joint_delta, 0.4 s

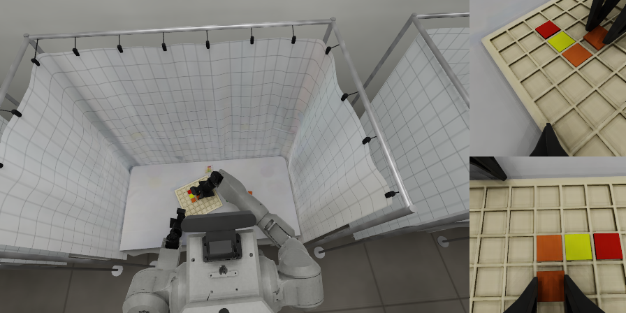R joints -21 -10 45 79 26 -13 75, 454 151 21, -24 60 -76, 93 37 0, 22. L joints -39 14 -1 -118 -1 26 7, 358 239 19, 78 -13 -62, -24 -96 -11, 0. Camera 37 -30 1355, 44 -3 -90, -7 -100 0

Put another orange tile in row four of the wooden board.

R501502506504503490498493
